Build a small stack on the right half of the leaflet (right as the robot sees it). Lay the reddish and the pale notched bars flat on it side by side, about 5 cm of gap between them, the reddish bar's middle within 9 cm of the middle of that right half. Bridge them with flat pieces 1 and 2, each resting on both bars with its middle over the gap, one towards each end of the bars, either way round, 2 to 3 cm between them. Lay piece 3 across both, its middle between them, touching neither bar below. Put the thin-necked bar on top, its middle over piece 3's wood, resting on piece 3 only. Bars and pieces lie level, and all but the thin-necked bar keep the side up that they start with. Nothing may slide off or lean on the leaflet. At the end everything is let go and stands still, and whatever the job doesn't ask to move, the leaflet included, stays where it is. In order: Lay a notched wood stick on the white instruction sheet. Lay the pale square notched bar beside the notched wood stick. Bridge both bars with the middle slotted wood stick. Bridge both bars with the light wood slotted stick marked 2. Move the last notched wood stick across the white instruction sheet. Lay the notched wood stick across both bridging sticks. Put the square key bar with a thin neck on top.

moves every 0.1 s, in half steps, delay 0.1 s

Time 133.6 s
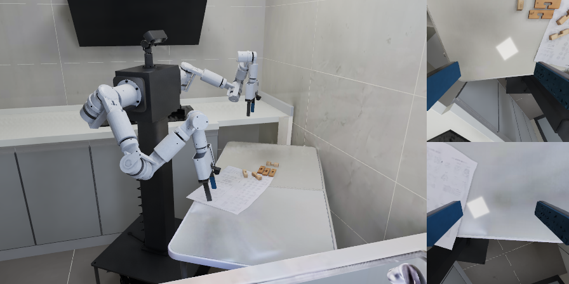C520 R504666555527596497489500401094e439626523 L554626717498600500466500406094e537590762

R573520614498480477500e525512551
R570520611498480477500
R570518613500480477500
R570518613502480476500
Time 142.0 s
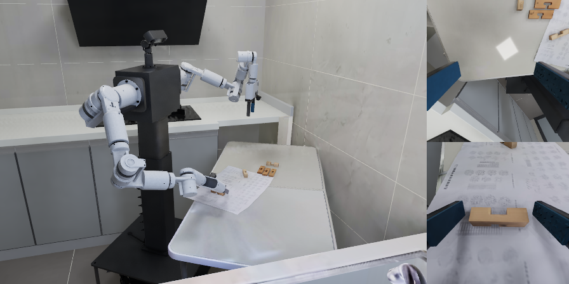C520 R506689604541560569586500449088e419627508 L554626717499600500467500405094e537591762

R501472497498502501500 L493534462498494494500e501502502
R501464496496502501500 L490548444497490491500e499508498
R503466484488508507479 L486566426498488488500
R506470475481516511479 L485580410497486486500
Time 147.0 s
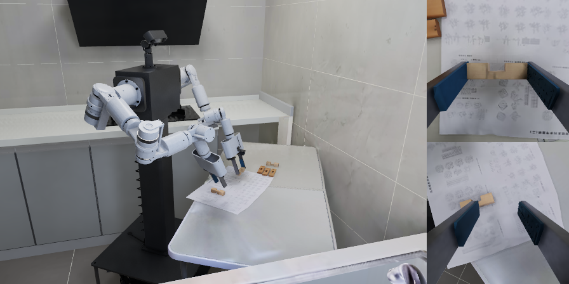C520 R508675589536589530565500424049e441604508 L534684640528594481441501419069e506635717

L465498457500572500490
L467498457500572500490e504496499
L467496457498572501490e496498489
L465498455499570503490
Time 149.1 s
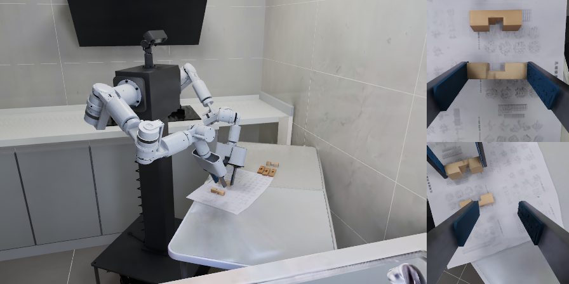C520 R508675589536589530565500424049e441604508 L513687615482594472416500554069e510620703

L501514497499496498490
L501520497
L500516500
L500512500
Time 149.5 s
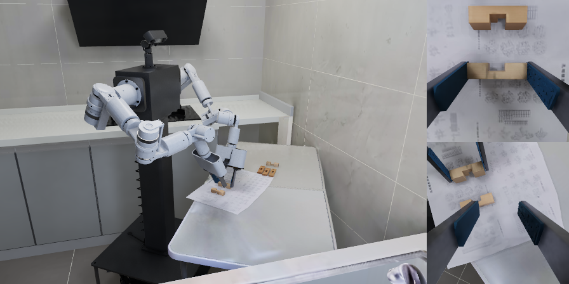C520 R508675589536589530565500424049e441604508 L513690615483594471415500552069e510622703

L500506500
hold
hold
hold
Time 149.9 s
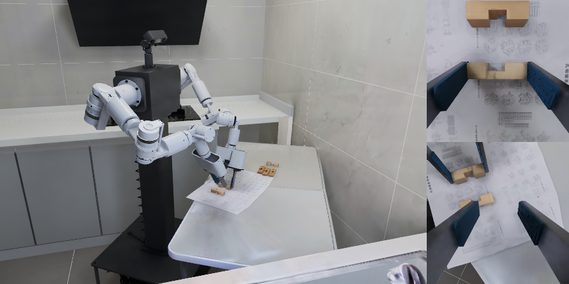C520 R508675589536589530565500424049e441604508 L513691615483594471415500552069e509622703

L500500500500498500521
L500498500500498500521
L500498500500500500513
hold
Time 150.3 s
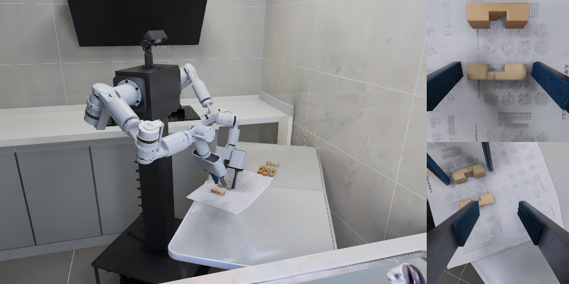C520 R508675589536589530565500424049e441604508 L513691615483594471414500552089e509622703

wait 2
L500490500
L500480500
L506472504
L512464509498498501500
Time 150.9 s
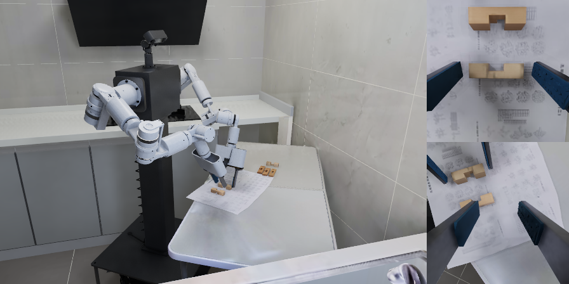C520 R508675589536589530565500424049e441604508 L514687615483594471415501552089e511621704

L534474524497494503491
L552486539497492503491
L576494558496488501485
L596496572494486502488
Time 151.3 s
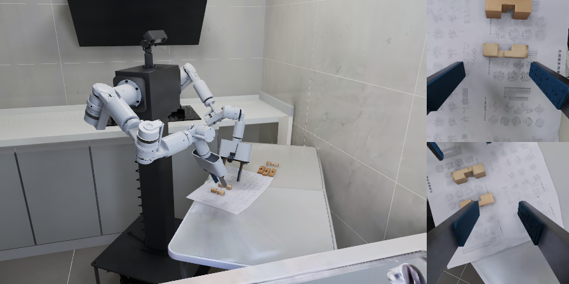C520 R508675589536589530565500424049e441604508 L527683625483593467411500545074e517621714

L608496580495484504485
L613498583495482504489
L612496581492482503489
L611496583492482503493
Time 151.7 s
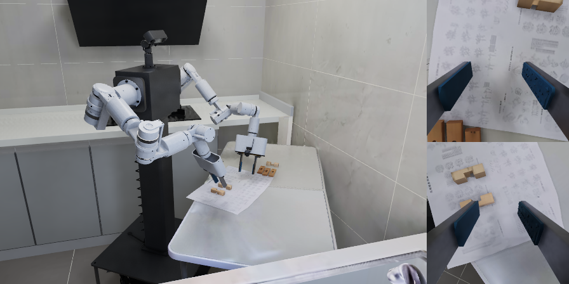C520 R508675589536589530565500424049e441604508 L551682643486591460406500534059e523620728

L600496577494484502500
L590496566494486502500
L569500550494490502500
L549502536496492501500
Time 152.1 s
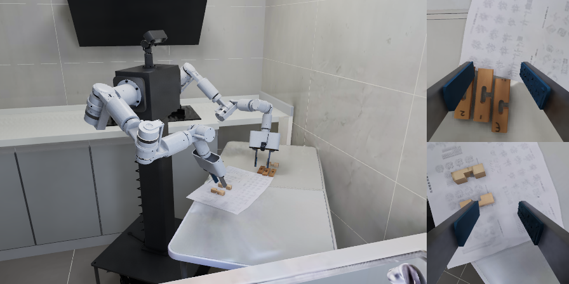C520 R508675589536589530565500424049e441604508 L568682655488589456403500526058e527617735

L526510518
L508516505
L503512501
L500512500
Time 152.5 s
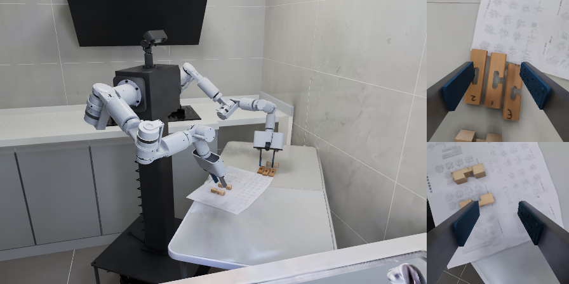C520 R508675589536589530565500424049e441604508 L571685657489589455403500524058e528616737

L500506500
hold
hold
hold
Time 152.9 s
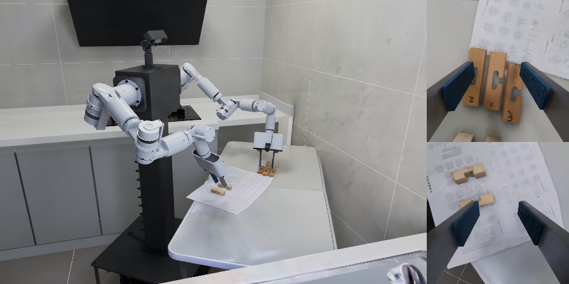C520 R508675589536589530565500424049e441604508 L571685657489589455403500524058e528616736

L497502491500500500482
L494504483500500500482
L487508464500498500463
L484514449500498500470
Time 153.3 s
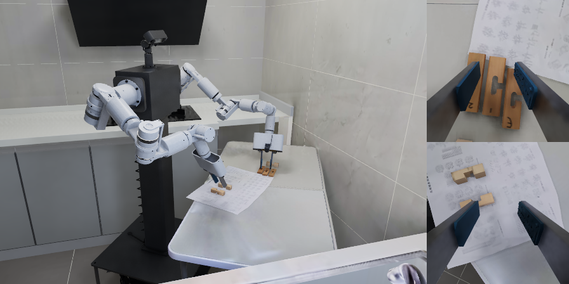C520 R508675589536589530565500424049e441604508 L570686653489588455403500523032e527616734

L485516452499500498469
L486514462500500500481
L493516479500500500493
L497516492
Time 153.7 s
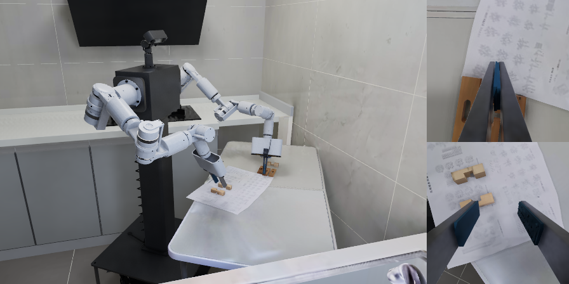C520 R508675589536589530565500424049e441604508 L567690645489588454403500523000e526617728

L499512498
L500508500
L502504506
L503502509
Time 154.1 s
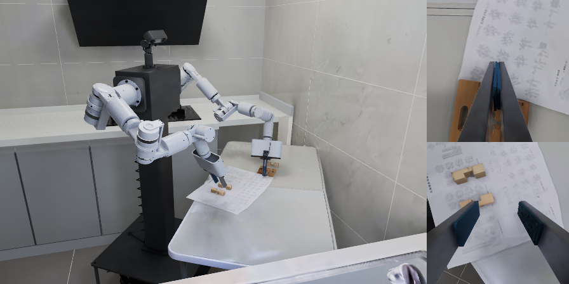C520 R508675589536589530565500424049e441604508 L567692645489588454403500523000e525617728

L506500517
L509500526
L512502532
L512502534
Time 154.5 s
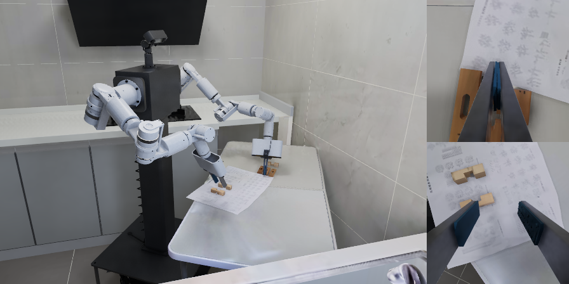C520 R508675589536589530565500424049e441604508 L569692650490588455403500523000e526617731

L513502531
L512502528
L507500521
L505500515
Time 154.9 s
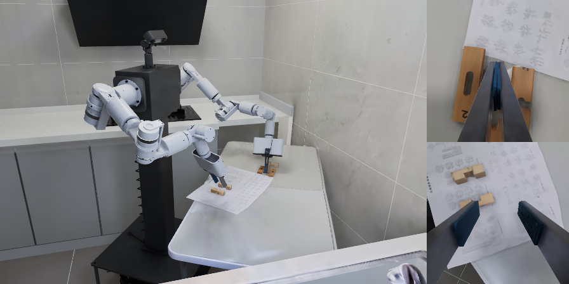C520 R508675589536589530565500424049e441604508 L571692656490589455403500523000e526618734

L503500508
hold
hold
hold
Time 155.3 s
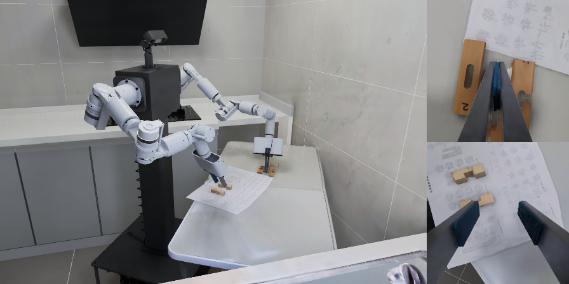C520 R508675589536589530565500424049e441604508 L572692657490589455403500523000e527618736

L500490500
L499482498
L501474504500500500514
L503466509500502500508
L512470532502504499521
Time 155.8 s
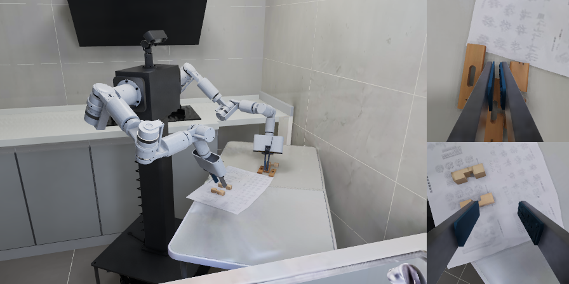C520 R508675589536589530565500424049e441604508 L572687658489589455403500524010e528616737

L518476549506506498517
L522482567508508499525
L526484578508510499515
L522492562506508498507
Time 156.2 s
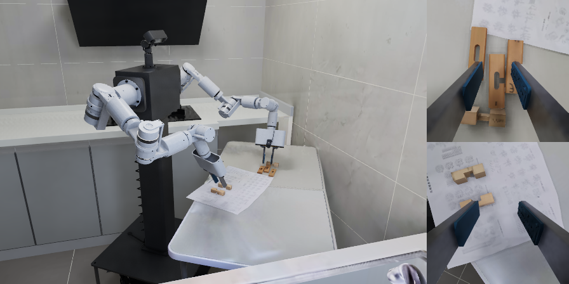C520 R508675589536589530565500424049e441604508 L576683672487591460405500530041e530613742

L516500543
L508510523
L502516506502502499500
L501514502
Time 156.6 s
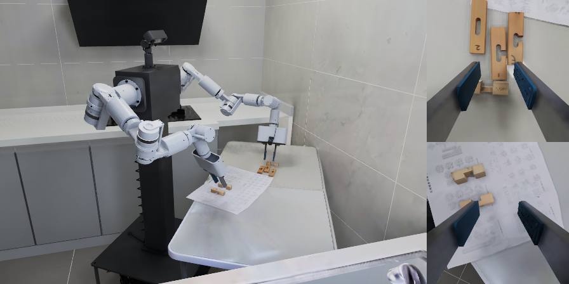C520 R508675589536589530565500424049e441604508 L578684678487591461405500532042e531611745

L500510500
L500506500
hold
hold
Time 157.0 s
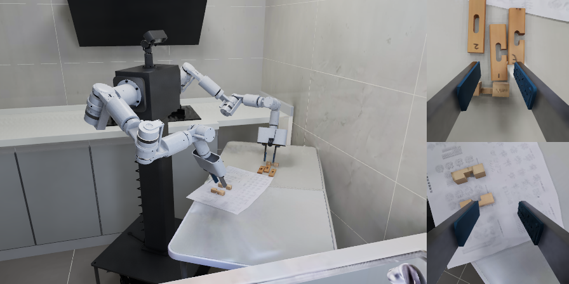C520 R508675589536589530565500424049e441604508 L578685678487591462405500532042e531611745

hold
L498504501494498502500
L498510501489498504500
L496518499485498505500
L496524499481496507500
L498522501487496505500
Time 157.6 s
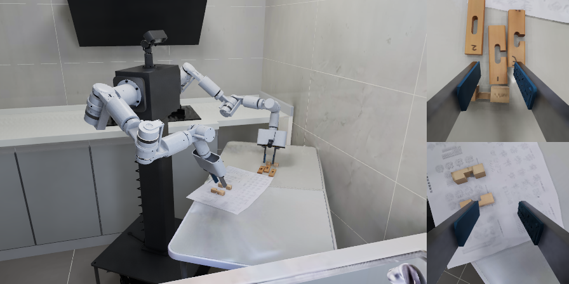C520 R508675589536589530565500424049e441604508 L578690678484586451405500531042e530613746

L500518500
L499514498
L499508498
L500504500500500500473
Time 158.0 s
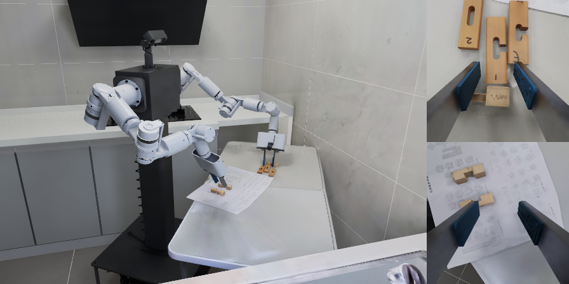C520 R508675589536589530565500424049e441604508 L578693678484585450405500530042e529615746

L500500500500500500473
L500498500500500500483
L500500500500500500489
L500500500500500500489
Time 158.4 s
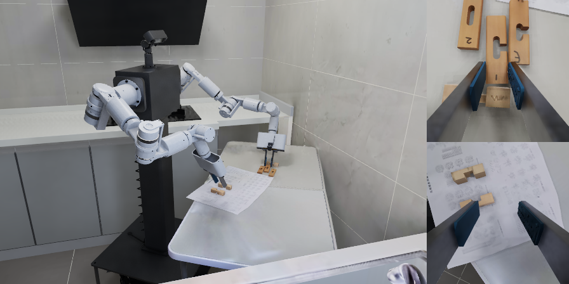C520 R508675589536589530565500424049e441604508 L577692677484585450405500530027e529615747

L500500500500500500489
L500490500
L500482500
L496470495
L492462495
L474468480500504500490
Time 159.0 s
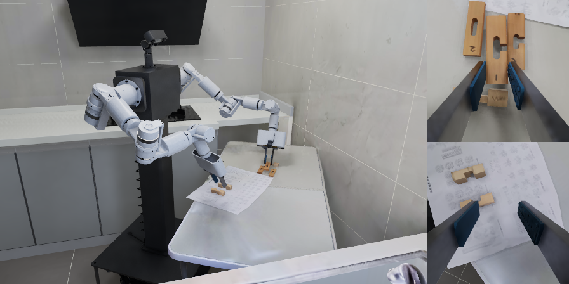C520 R508675589536589530565500424049e441604508 L577686676485585450405501530027e529616748

L458474466
L437484448500506500490
L421492433500510500490
L408496423500512500490
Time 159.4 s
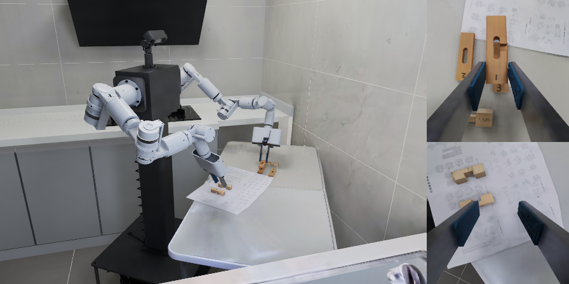C520 R508675589536589530565500424049e441604508 L564682666482585450406500534027e526620747

L402496416500510500490
L399496415498510501490
L400496417500512500490
L402494416500512500490
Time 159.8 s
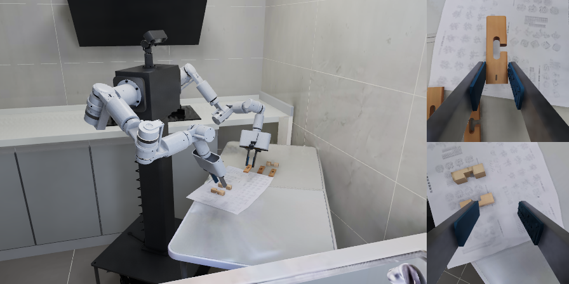C520 R508675589536589530565500424049e441604508 L540680645477585452409500542027e520627737

L401492414500510500490
L399494415500510500490
L399494415500512500490
L413494425500510500490
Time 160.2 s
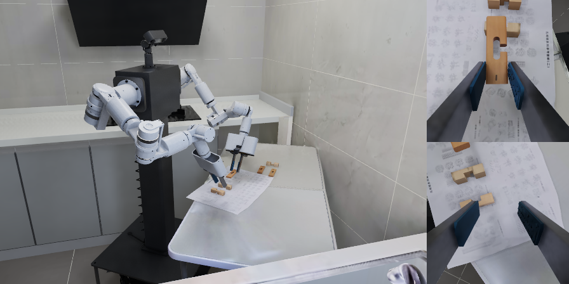C520 R508675589536589530565500424049e441604508 L519679627474585454413500549027e515630725

L426494435498508501490
L443498453498506501490
L460504466
L479510482500502500490e498496488
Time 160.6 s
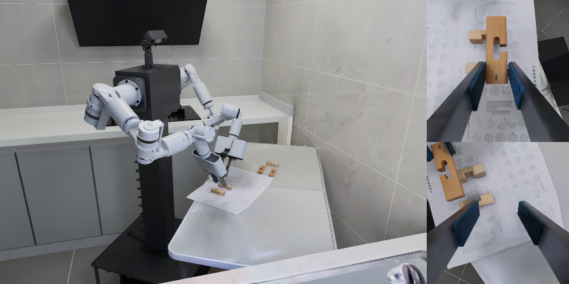C520 R508675589536589530565500424049e441604508 L508679618472585455415500552027e512630718

L492516495e502498499
L500514500
L500510500
L500506500
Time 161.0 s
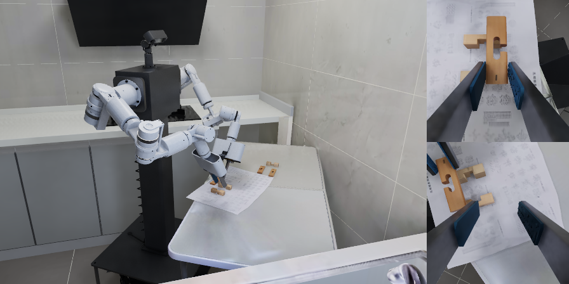C520 R508675589536589530565500424049e441604508 L507681617472584455415500553027e511630717

hold
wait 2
L500504500
L500510500
L500516500
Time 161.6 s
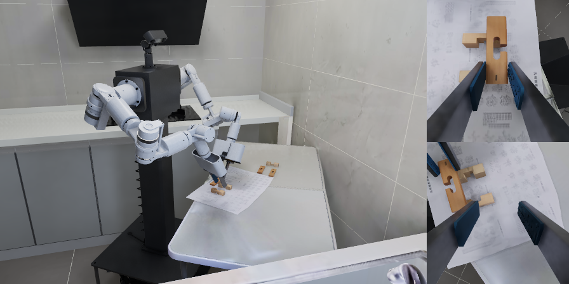C520 R508675589536589530565500424049e441604508 L507683617472584454415500553027e510631717

L500520500
L500518500
L500514500
L500508500
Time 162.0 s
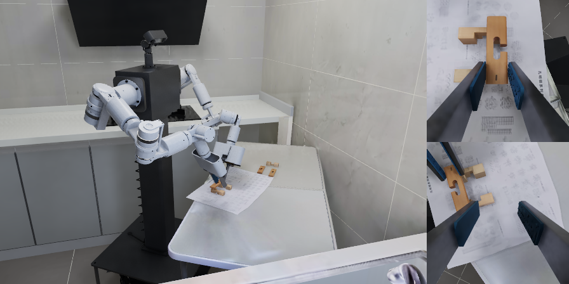C520 R508675589536589530565500424049e441604508 L507686617472584455415500553027e510632717

hold
hold
hold
L500498500500500500515
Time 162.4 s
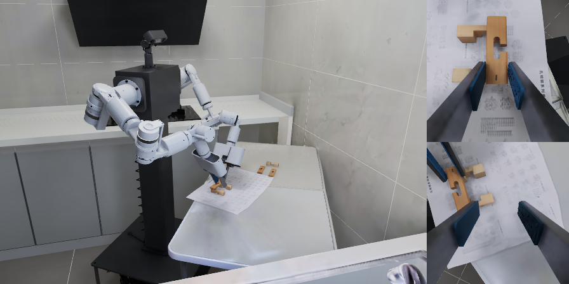C520 R508675589536589530565500424049e441604508 L507687617472584455415500553029e509632717

L500498500500500500515
L500498500500500500509
hold
hold
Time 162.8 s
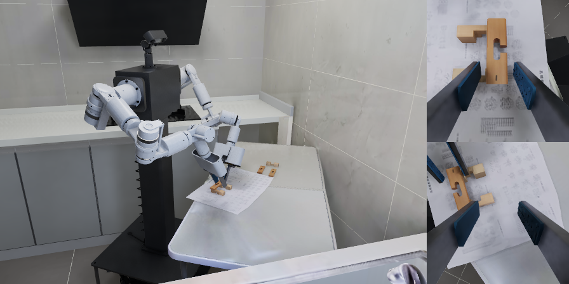C520 R508675589536589530565500424049e441604508 L507687617472584455415500553041e510632717

hold
L500490500
L500482500
L505474502
L510466505500498500500
L531474516500492500493
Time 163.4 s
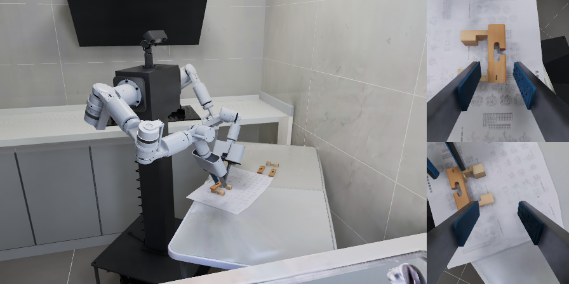C520 R508675589536589530565500424049e441604508 L508681618472585455415500552041e511631718

L552486526500490500493
L576496541500484500488
L597500550498480501490
L611502560498478501485
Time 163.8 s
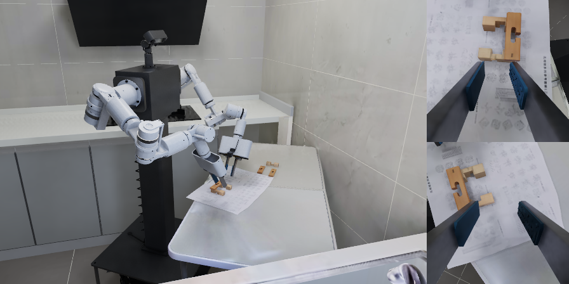C520 R508675589536589530565500424049e441604508 L527680627478584451408500540025e516629726

L616502562498476501488
L619504564498476501487
L618502562498476501491
L618500562497474499494
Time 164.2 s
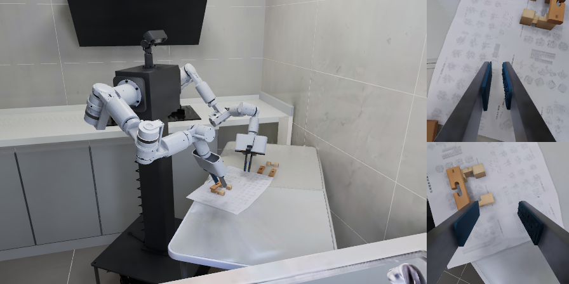C520 R508675589536589530565500424049e441604508 L552681641487583446403500523008e521626736

L619502564497474499500
L618502562498476501494
L618500562498476501500
L603498554498480501500
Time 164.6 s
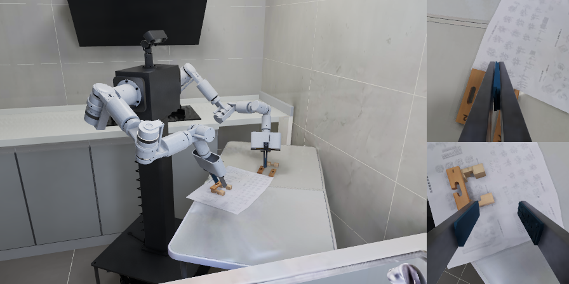C520 R508675589536589530565500424049e441604508 L577681654497583444400500505000e526620740

L589500547500482500500
L565502532500486500500
L545504524498490501500
L523510511
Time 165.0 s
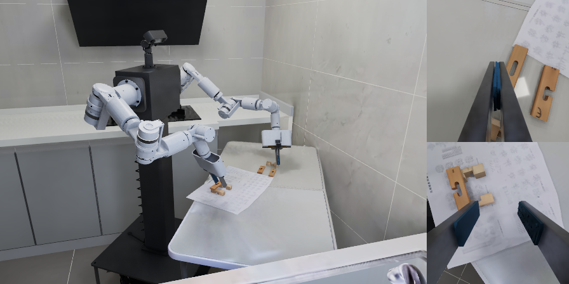C520 R508675589536589530565500424049e441604508 L590683661502582443400500496000e529615740

L509516501
L502514499
L500510500
L500504500
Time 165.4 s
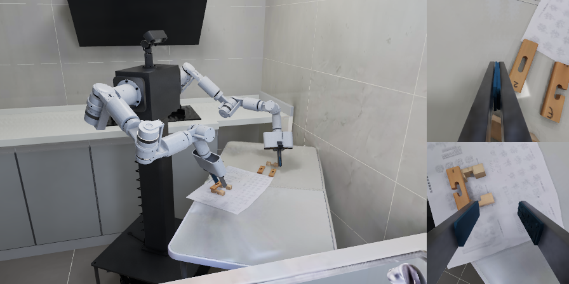C520 R508675589536589530565500424049e441604508 L591685662503582443400500495000e529614739

hold
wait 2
L500506500
L502512499
L502518499
